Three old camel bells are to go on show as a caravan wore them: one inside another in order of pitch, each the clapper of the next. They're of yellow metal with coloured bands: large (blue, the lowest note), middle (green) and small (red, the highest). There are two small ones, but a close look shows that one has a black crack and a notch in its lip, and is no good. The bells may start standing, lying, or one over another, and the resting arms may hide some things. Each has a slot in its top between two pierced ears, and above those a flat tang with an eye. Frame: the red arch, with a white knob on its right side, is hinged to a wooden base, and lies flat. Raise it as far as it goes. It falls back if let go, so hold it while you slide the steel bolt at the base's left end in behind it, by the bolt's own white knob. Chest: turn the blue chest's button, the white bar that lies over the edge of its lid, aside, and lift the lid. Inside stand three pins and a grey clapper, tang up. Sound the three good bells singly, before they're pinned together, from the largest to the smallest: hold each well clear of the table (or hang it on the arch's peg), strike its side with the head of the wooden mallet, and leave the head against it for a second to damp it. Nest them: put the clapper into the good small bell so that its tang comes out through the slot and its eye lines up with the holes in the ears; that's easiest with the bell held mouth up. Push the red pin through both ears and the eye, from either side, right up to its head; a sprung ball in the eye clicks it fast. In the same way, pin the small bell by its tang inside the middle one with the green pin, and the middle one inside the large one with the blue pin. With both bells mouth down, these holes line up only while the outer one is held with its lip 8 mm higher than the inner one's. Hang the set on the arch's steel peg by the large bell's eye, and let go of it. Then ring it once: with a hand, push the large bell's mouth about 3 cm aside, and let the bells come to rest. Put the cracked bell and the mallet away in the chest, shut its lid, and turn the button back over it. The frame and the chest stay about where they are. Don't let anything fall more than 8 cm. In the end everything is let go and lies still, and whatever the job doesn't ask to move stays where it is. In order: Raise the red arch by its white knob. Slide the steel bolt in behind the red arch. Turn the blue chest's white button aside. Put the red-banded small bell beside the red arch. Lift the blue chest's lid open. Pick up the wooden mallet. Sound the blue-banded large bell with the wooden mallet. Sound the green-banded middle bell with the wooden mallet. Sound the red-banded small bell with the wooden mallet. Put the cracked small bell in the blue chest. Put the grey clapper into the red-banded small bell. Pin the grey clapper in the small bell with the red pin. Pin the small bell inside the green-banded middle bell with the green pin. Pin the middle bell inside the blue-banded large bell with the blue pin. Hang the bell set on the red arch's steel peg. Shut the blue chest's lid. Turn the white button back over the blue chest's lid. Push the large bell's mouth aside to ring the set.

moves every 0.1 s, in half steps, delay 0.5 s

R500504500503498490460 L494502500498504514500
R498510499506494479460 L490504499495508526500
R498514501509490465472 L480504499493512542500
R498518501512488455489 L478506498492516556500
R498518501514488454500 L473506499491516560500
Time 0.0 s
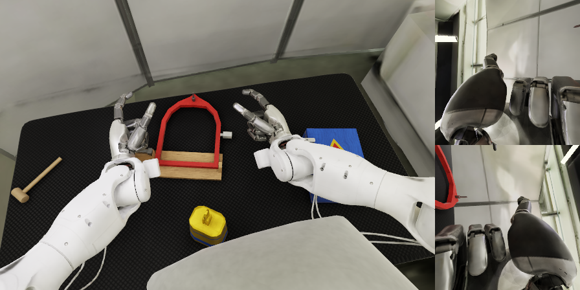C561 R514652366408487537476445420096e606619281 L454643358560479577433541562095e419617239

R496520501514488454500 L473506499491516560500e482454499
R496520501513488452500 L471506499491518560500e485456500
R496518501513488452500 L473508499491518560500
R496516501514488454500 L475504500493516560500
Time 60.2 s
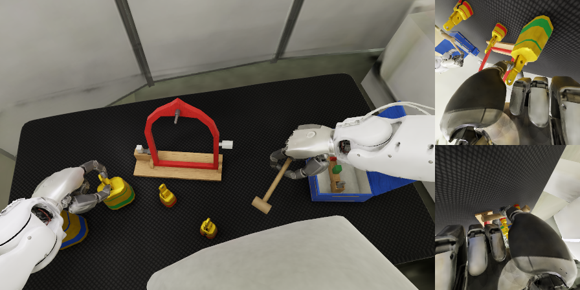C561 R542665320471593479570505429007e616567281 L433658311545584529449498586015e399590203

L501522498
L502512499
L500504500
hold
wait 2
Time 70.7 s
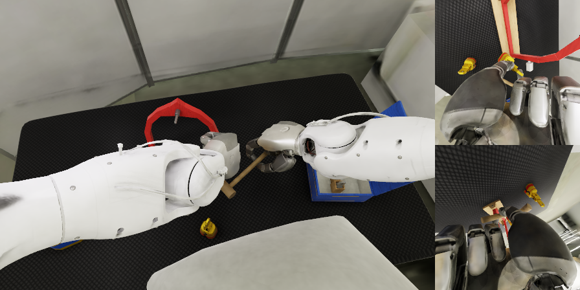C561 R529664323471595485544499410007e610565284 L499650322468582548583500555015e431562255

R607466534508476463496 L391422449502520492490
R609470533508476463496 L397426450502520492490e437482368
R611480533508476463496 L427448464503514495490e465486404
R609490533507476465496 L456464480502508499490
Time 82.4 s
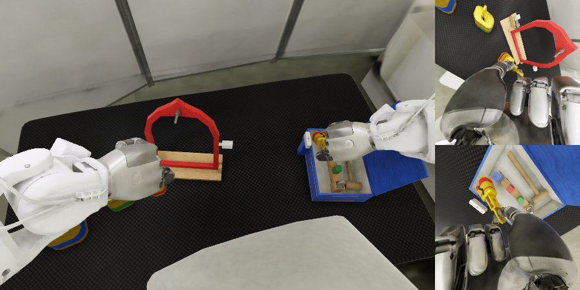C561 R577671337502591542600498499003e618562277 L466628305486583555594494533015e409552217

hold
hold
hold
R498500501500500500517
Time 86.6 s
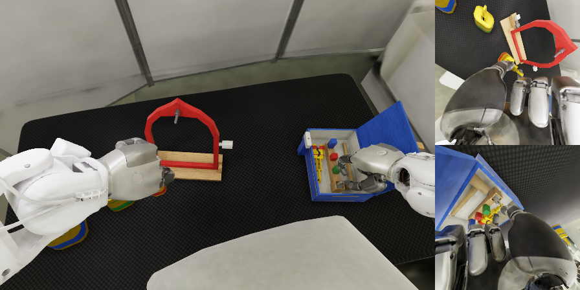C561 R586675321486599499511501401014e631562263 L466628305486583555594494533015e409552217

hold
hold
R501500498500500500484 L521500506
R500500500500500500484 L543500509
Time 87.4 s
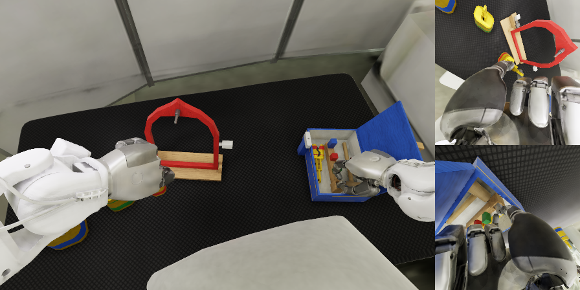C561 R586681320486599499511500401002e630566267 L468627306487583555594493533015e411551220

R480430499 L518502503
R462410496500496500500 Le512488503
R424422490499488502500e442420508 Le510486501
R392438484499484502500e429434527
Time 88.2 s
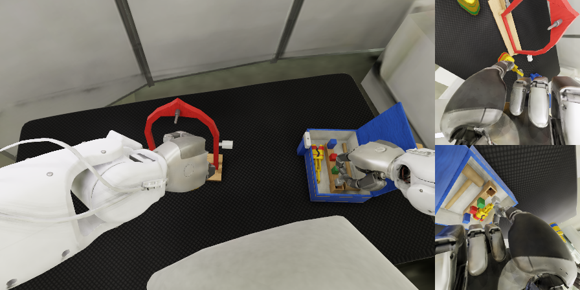C561 R576663319485599498514500401002e625553264 L486628309486583555594494533015e419546231

R381550467498480499500e403532578
R382556469501480498500e388536572
R386554470501478498500
R387548473501478498500
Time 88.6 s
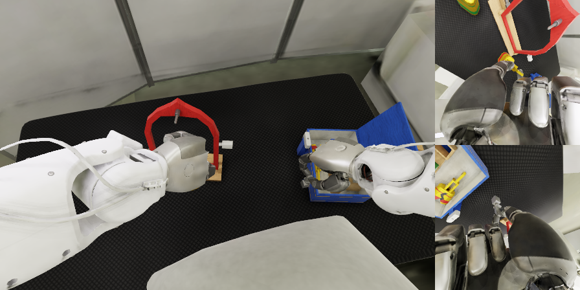C561 R550661314485599496528500404002e610550274 L486628309486583555594494533015e420546231

R420532481501484498500
R450518487501490498500e438508509
R477508494e460498502 Le506492500
R493502496 Le506492500
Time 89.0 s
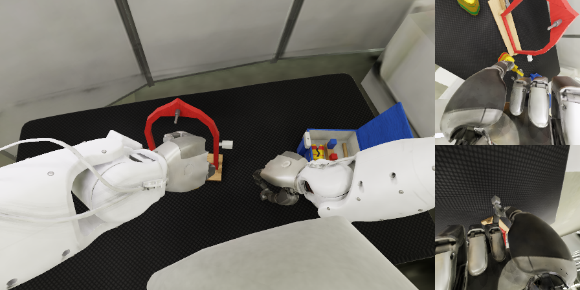C561 R524672307487599494542500409002e592556287 L486628309486583555594494533015e420546231

hold
hold
hold
hold
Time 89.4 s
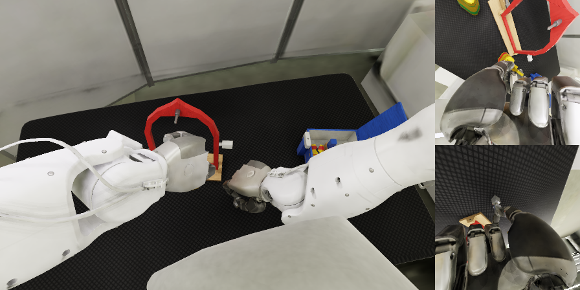C561 R512676304488599494549500413002e579561292 L486628309487583555594493533015e420546231

R498506499
R498512499499502502500
R500520500
R500526500501502502500e472512505
R499520498e467506502
R499512498499500502500
R500506500
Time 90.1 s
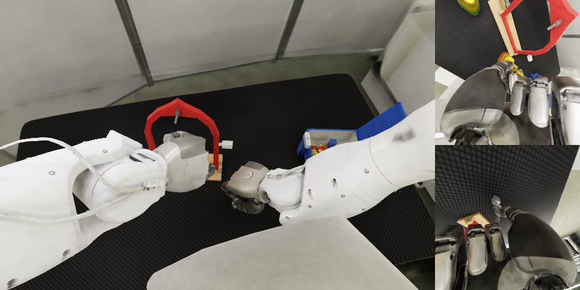C561 R511678304487599494549501413002e577562292 L486628309486583555594494533015e421545231

hold
Re492496498
Re492496498
hold
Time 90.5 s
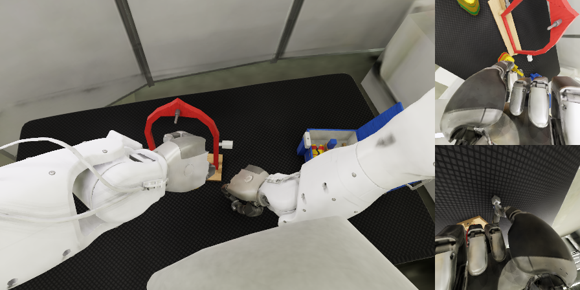C561 R511682304486599494548502412002e573564293 L486628309486583555594494533015e421545231

hold
hold
R500500500500502500540
R500500500500502500540
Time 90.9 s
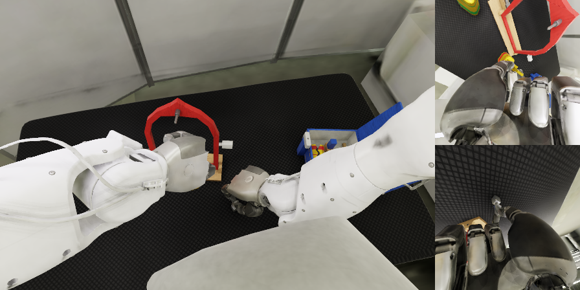C561 R511682304485599494548502412002e573564293 L486628309486583555594494533015e421545231

R500500500500500500529
R500500500500500500508
hold
hold
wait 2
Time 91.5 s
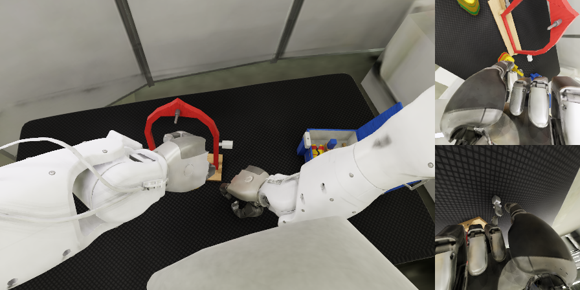C561 R511682304486599494547502412038e572564293 L486628309486583555594494533015e421545231

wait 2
R500480500
R500460500
R513444512498498501500
R527434524495498503500e540442473
R559494520495498505500e541486492 L525518500
R584556510492498508500 L548534498
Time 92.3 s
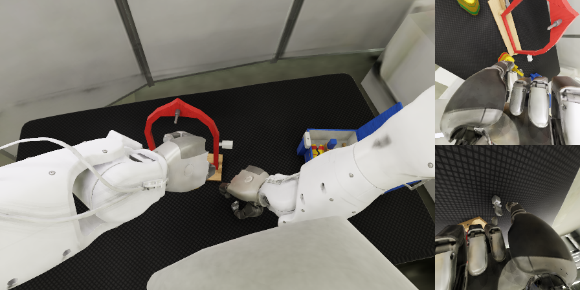C561 R512681304486599494547502412040e573563293 L486628309486583555594494533015e421545231

R582582501492500508500 L580558494
R571588498498500508500 L605576492500502500490
R548566498 L608582489
R529542499498502501500 L604576490
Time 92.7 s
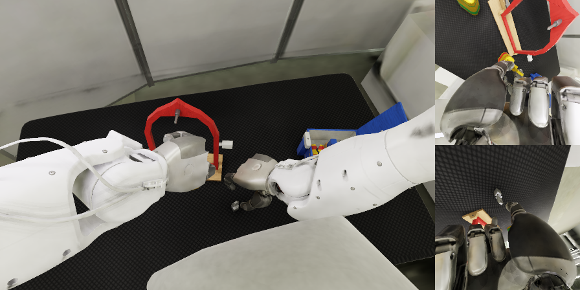C561 R518672308483598492549501413040e580557290 L488629309487582555594493533015e423546235

R512520501e524524502 L576554493499502502490
R502506499e523512498 L547536494
L521516499
L507504498
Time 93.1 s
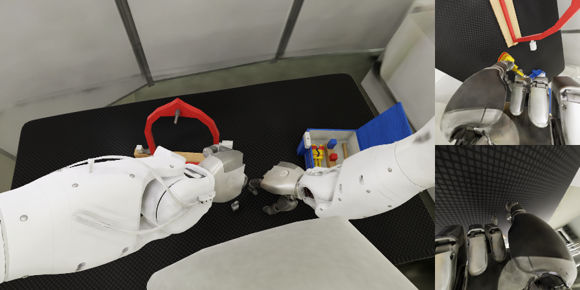C561 R533689308479597488549500413040e588568293 L508643308487582555594493533015e434550249

L499500502
hold
hold
hold
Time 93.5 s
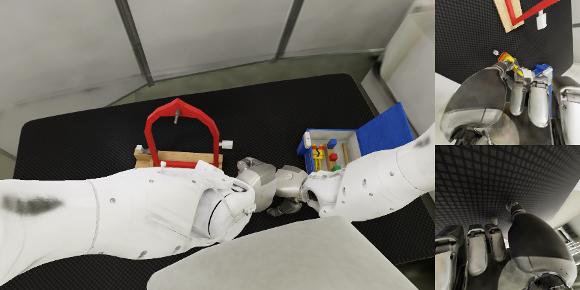C561 R535691308478597488548500412040e590572294 L520651307487583555595494532015e443555259

hold
L479506492500490500490
L458512487498480499490
L471538490498486499490
L490560497
L497564497
L501556498
L502540499
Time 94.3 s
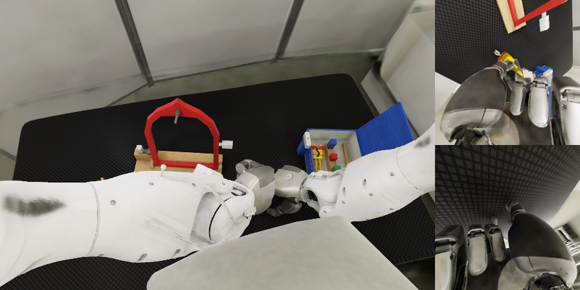C561 R535691308478597488548500412040e591572294 L517652306484582554593494537015e443557259

L501528498
L500524500e495528505
L502524501e495530505
L500518500
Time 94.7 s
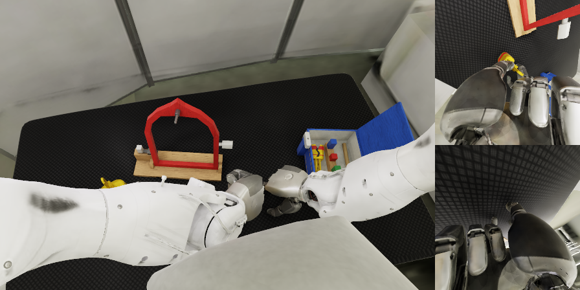C561 R535691308478597488548500412040e591572294 L514664305482583553591494541015e442563262

L500510500
L500504500
hold
hold
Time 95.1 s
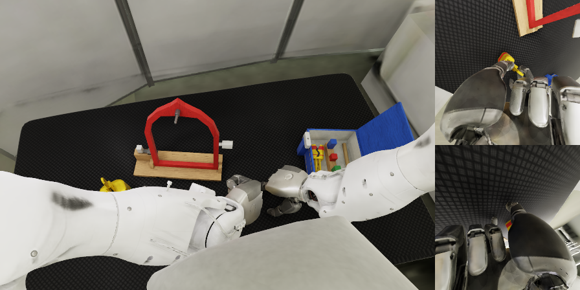C561 R535691308478597488548500412040e591572294 L514671305482583553591494540015e443569264

hold
L501502496493492496490
L502500494486486492490
L497500503475478485490
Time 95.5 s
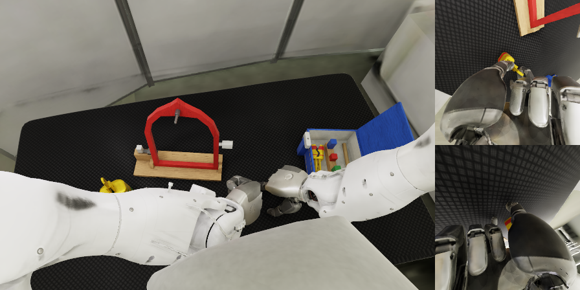C561 R535691308478597488548500412041e591572294 L514672305482583553591493540015e443571264

L490500516466472479490
Re518506496 L485502519467470475490
Re519506497 L481504516470470473490
L480508513470470472490
L479510509471470470490
L478512507473470468490
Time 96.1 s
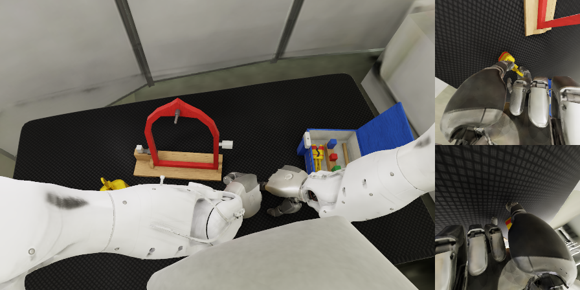C561 R535691308478597488548500412041e591572293 L514671307485592536582492556015e439573263

L474516504476470467490
L473520501478470465490
L473522499480470466490
R493500502e511506499 L472524495481470464490
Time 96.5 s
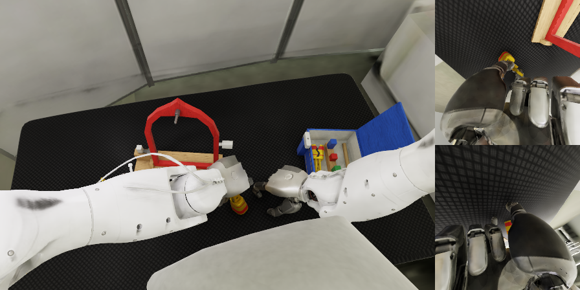C561 R535691308478597488548500412041e592572293 L510671312500599513565490575015e431579259

R486500507e506508500 L473524493482470464490
R478498513 L475524491486472465490
R471498517 L476526490489472464490
R478498513 L482520491493480473490
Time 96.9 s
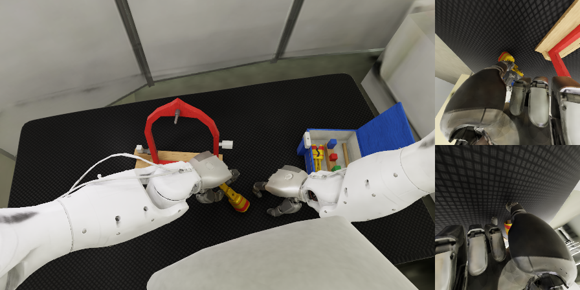C561 R535691308478597488548500412041e593573293 L505674313525597500543489590015e424588253

R486500507 L489512495496488484490
R493500502 L495506497498494493490
L498502499
hold
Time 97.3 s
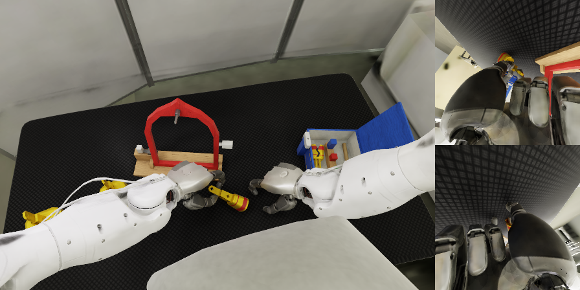C561 R530691311478597488548500412041e593574293 L500679311551586498520490598015e418596247

hold
R481502495499498502500
R462504494
R461502500
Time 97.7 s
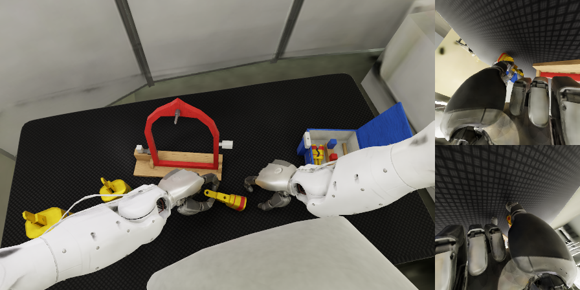C561 R529691312478597488548500412041e591575294 L498680311557582500514491599015e416600244

R467502506
R476502504
R485500502
R498486506 L500494500500494492490
R506472508 L500488500498490483490
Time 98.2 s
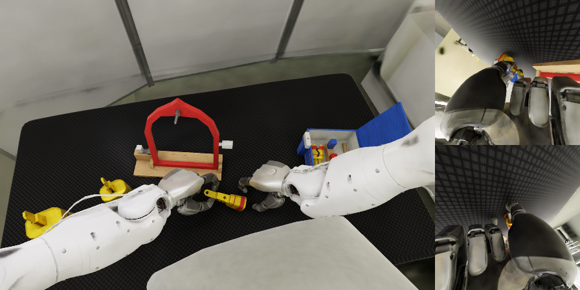C561 R523691311477597488549500413041e588576295 L498680311557582500514491599015e416600244

R509450515 L501476498495484470490
R511436520 L501468498496478460490
R508428523 L501468498497476456490
R505428522 L501470498499478458490
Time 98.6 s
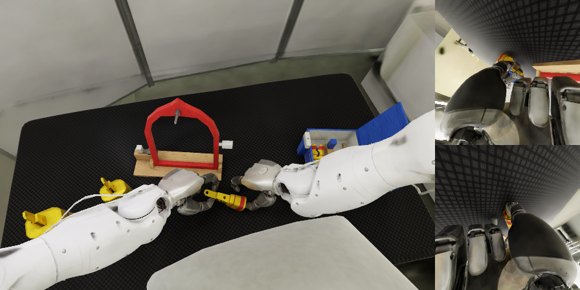C561 R519690312477597488549500413041e587575295 L498680311559581501511491599015e416601243

R517424523 L500468500502478459490
R530422527 L500468500503476457490
R532402527 L497462497503480455490
R530382527 L491456496506482454490
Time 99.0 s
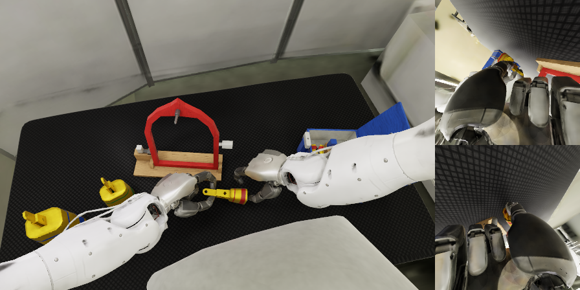C561 R521680315478597487549500413041e591568292 L498675311576565507497493600015e414605238

R528426526497512505500 L468438496505492448490
R529482522492526506500 L451422491507502442490
R546506522486542507500 L444422494508502444490
R561506528481556509500 L448426493507504448490e527592396
